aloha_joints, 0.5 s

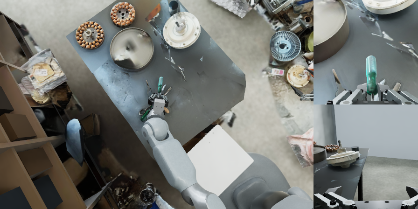R joints -73 47 50 119 46 -34 -10, 540 -333 202, 93 24 -27, 25 -97 1, 101. L joints 143 72 -65 -31 -109 19 37, 816 207 77, 51 -38 -77, -63 -77 -3, 18. Camera 684 300 1266, 7 -4 -100, -51 -86 0
[2.504, 1.248, -1.139, -0.540, -1.903, 0.331, 0.637, 0.18, -1.276, 0.813, 0.873, 2.074, 0.802, -0.586, -0.180, 1.00]

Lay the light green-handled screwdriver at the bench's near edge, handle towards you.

[2.274, 1.268, -0.982, -0.917, -1.594, 0.130, 0.571, 0.00, -1.276, 0.813, 0.873, 2.074, 0.802, -0.586, -0.180, 1.00]
